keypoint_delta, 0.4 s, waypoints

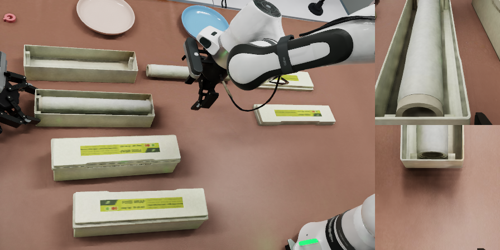R 269 781 621, -19 98 -4, -20 0 98, 88. L -136 860 544, 85 51 15, 17 0 -99, 89. Camera 892, 27 80 53, 95 -32 0

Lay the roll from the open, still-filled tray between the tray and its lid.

R418509490501501497504500506 L501502502503498503500498502
